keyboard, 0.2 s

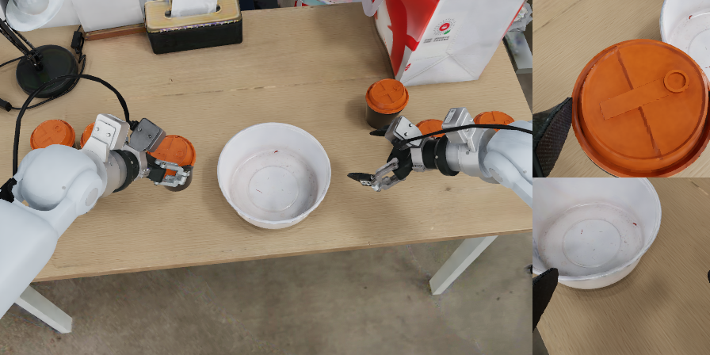R 173 828 464, -67 64 37, 48 0 88, 98. L -176 828 460, 33 76 56, 86 1 -52, 86. Camera 1004, 0 89 45, 100 0 0

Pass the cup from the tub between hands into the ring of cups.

R> d24 f6 w2 e7 L> a15 f12 w4 q8 l1 x41
